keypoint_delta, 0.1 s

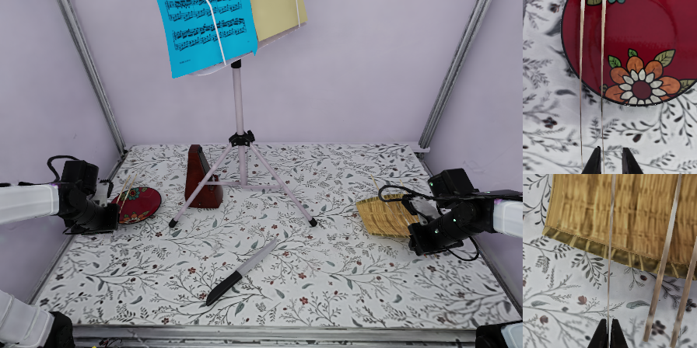R 360 596 426, -12 93 35, 98 5 20, 1. L -409 602 501, -5 89 45, 99 0 11, 17. Camera 663, -1 65 76, 100 2 0

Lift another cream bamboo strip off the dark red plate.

R503501503517501504508500500 L492496506496504495505504495
